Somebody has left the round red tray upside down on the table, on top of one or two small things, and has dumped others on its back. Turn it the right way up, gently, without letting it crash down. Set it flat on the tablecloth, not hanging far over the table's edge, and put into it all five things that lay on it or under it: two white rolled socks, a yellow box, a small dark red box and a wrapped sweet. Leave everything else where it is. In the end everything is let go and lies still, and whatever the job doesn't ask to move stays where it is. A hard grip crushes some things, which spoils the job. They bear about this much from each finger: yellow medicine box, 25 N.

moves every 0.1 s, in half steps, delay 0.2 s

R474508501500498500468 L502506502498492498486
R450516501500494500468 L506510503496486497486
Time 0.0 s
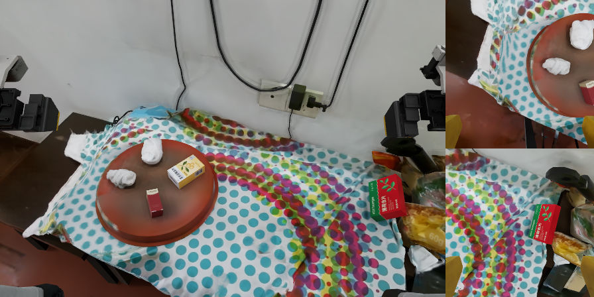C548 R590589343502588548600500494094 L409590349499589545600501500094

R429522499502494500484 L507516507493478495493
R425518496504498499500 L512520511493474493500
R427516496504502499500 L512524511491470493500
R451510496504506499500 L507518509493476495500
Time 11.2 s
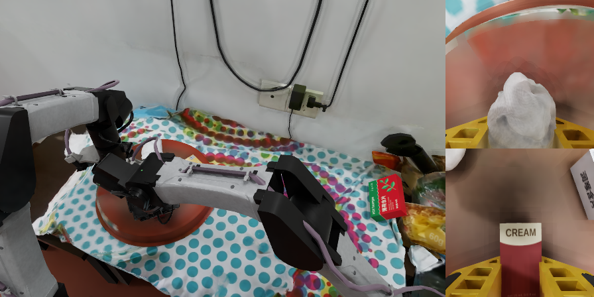C548 R462653345489589545595496532022 L436652360500600492512508599036

R565430457508520513490 L536442483516526496490
R566444451508520513490 L538452471514528496490
R541454462508514511490 L525468472508522499490
R542458464508514511490 L524476467506520499490
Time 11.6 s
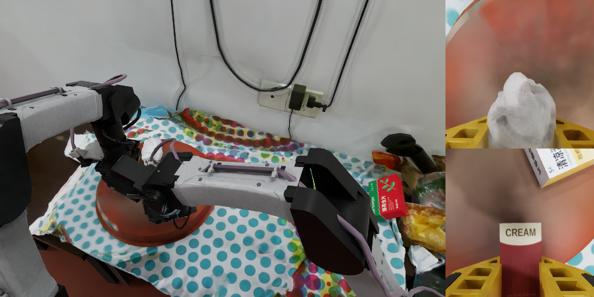C548 R474648340493589545597495524021 L442646356500600494523506597036

R551462461509516509490 L529478458506522499490
R566462451507516509490 L538476449508526497490
R542458464510514511490 L526474466508520497490
R542460466510514513490 L526476468508520497490
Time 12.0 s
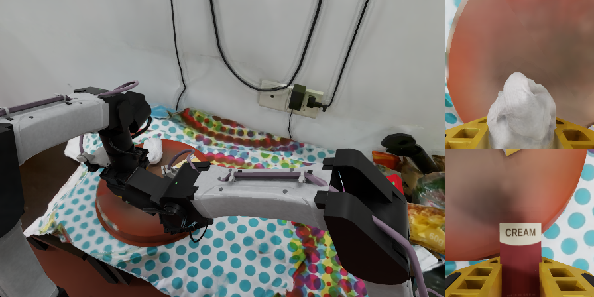C548 R484647333496589546598495518021 L447646349499600493534507594036

R554468463510516511490 L531482462508522497490
R568472453507516509490 L542482450506526497490
R544468466508512511490 L530480470508518497490
R544470468508514511490 L528482470508518497490
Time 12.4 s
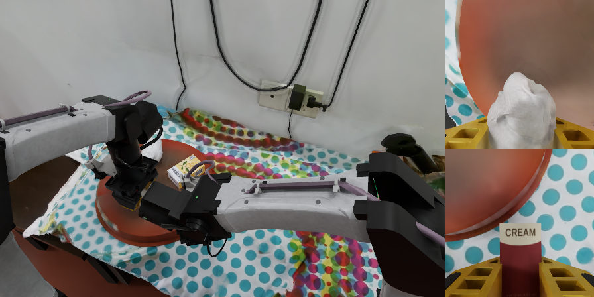C548 R493647327499588547599495513021 L452646342498600493544507589036

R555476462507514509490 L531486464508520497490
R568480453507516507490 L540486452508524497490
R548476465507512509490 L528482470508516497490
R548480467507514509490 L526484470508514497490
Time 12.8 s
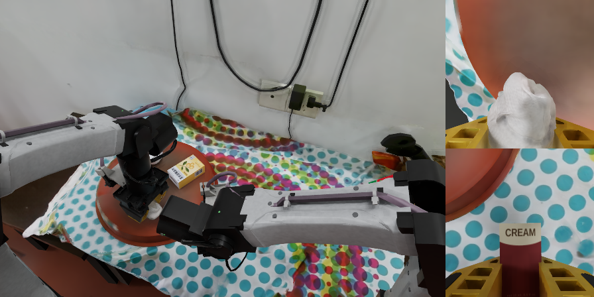C548 R502646321501588547600496507021 L458646335497600493555507583036

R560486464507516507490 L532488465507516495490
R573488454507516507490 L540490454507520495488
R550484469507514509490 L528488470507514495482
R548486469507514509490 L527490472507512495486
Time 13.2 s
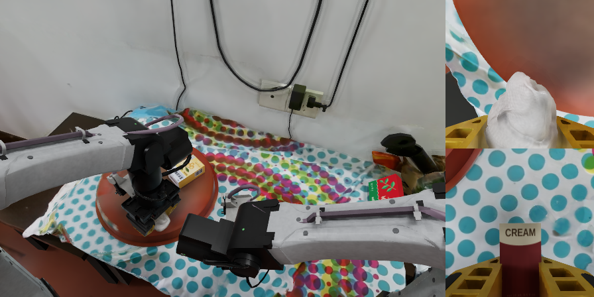C548 R512646315503588547600495502021 L464647328497600494564507576041

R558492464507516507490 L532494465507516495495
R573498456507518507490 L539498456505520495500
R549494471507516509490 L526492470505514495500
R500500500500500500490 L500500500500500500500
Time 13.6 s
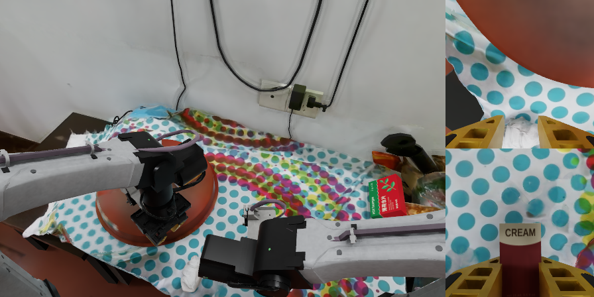C548 R521647308506588547600496496021 L469648321496600495572506569025

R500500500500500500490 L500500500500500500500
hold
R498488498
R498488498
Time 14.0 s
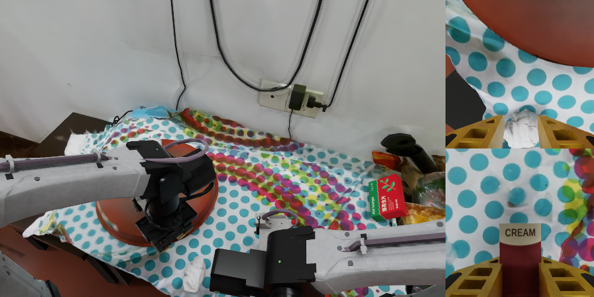C548 R525649306509588547600493494021 L471649318496600495575507566025

R498478498 L501486506500506500540
R498468498 L500474512500514500540
R499452496503500508490 L504470528502528498533
R493436495504502512490 L512466543503540494514
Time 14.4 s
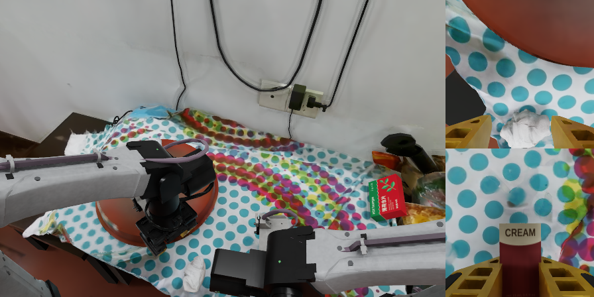C548 R526648306510588546600492494021 L471649318495600494575507565055

R502448488506506517490 L509472555503548494507
R514470482507510519490 L506476560503554496500
R527492474508512517490 L506480562503558496500
R543510472508514511490 L507480564503558496500
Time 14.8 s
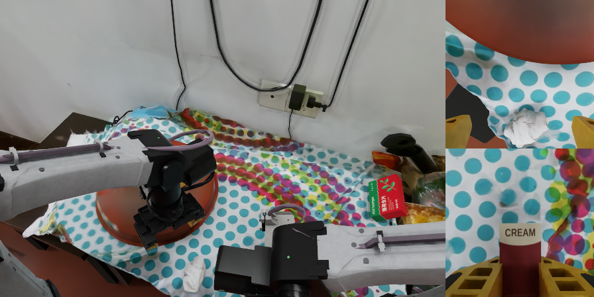C548 R528643305510588546599493493021 L472646323496600494586507551078

R545520474507516509490 L505480568504560497500
R543522478510516511490 L503480570504560497500
R538526481510516511490 L504482572506560497500
R532530486510514511490 L502482572506560497500
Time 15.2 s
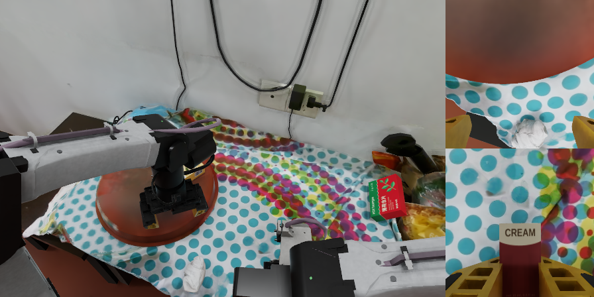C548 R533646300509588547599496488021 L473646332496600495596506527078

R521536491510512511490 L500482573506560497500
R513540494508510511490 L500482575506560497500
R508538499507508509490 L500484575506560497500
R508536501507506505490 L500484573506560497500
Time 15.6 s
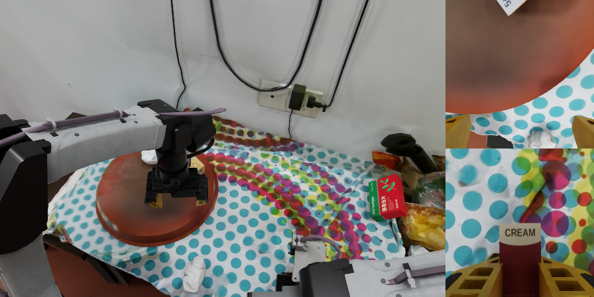C548 R538653297510587548598498482021 L474645342496600495600504500078

R506528501506502501490 L499484571504558499500
R506522501506500501490 L499484571506558499500
R503514504506500503490 L500484573506558497500
R504510503506500503490 L497484571506558497500
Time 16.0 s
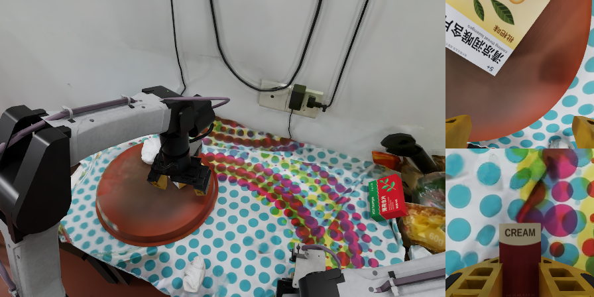C548 R539660296510587548598500480020 L475645352497600496596502474078

R503504504506500501490 L495486553506544499500
R503500504506500501490 L496486547506542499500
R501500504506500503490 L496484543504540499500
R501498504506500503490 L496484549506536499500
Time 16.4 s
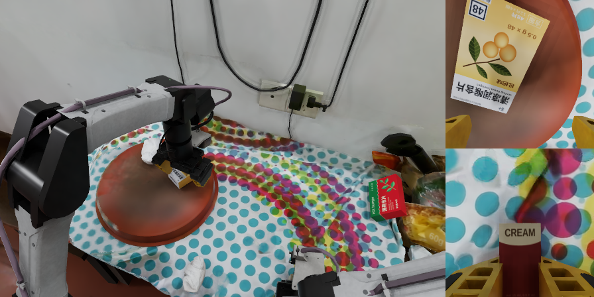C548 R539662296510587548598500480020 L475645360497600497587501451078

R503498504506500503490 L494486545506532499500
R503498504506500503490 L493486539504530499500
R502498502506500503490 L493486535504528499500
R500496502 L492486529506520499500
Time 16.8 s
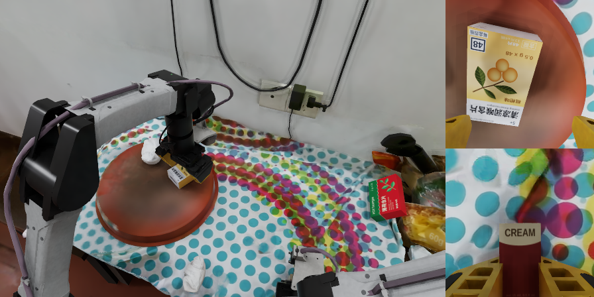C548 R539662296510587548598500480020 L476645365498600497578500437078

R498496502 L494486527506520499500
R498496502 L494486529504520499500
L494486529504518499500
L492488527504516499500
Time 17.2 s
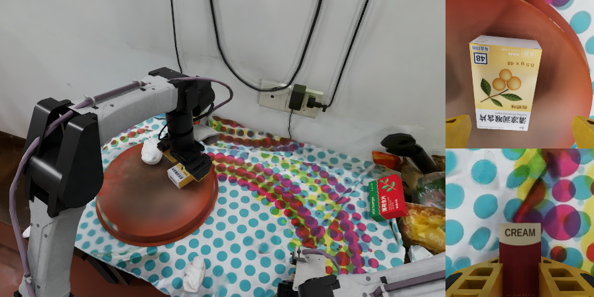C548 R540662296509586550598501480020 L476645367498600498571500429078

L491488523504512499500
L493486521506510499500
L492486519504506499500
L492486517
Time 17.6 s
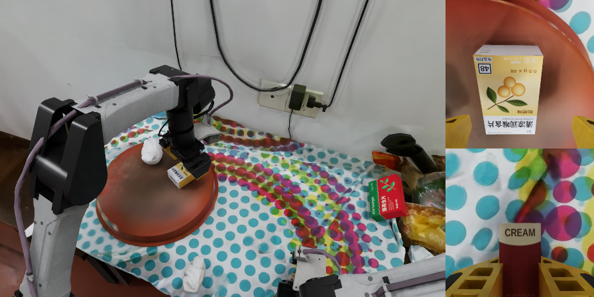C548 R539662297509586551598502480020 L476645369498600498566500424078

L492488517
L490488517
L492490515
L495494509
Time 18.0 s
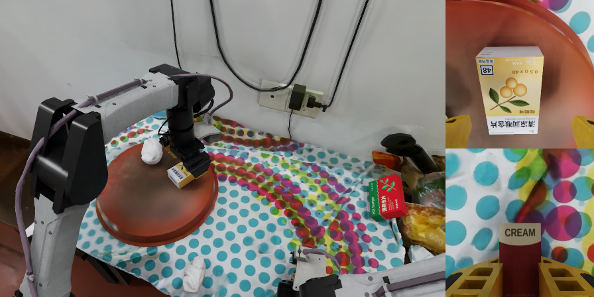C548 R539662297509586551598502480020 L476645369498600498564500423078

L499498504
hold
hold
hold
